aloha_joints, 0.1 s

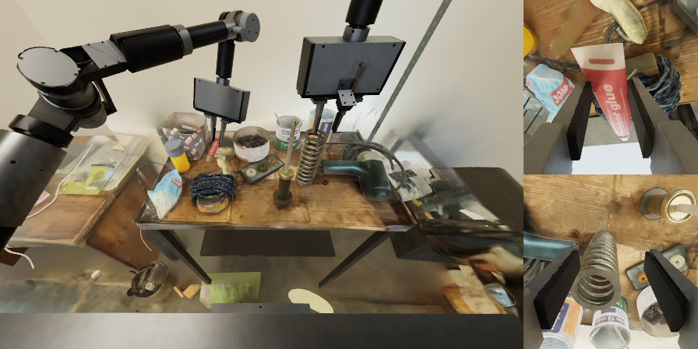R joints 36 78 -7 -74 124 100 -124, 496 -147 270, 1 1 -100, -12 99 1, 39. L joints -23 102 28 -34 -132 113 -22, 613 141 147, -30 21 -93, -35 -93 -10, 22. Torso joints 552. Base. Head 0 48. Camera 144 -2 496, 67 0 -74, 0 -100 0
[-0.401, 1.785, 0.489, -0.596, -2.299, 1.980, -0.386, 0.26, 0.632, 1.365, -0.129, -1.285, 2.160, 1.738, -2.172, 0.48, 0.552, 0.000, 0.000, 0.000, 0.000, 0.838]

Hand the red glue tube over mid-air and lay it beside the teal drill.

[-0.477, 1.755, 0.436, -0.662, -2.401, 1.955, -0.662, 0.14, 0.621, 1.487, -0.104, -1.168, 2.141, 1.737, -2.208, 0.48, 0.552, 0.000, 0.000, 0.000, 0.000, 0.837]
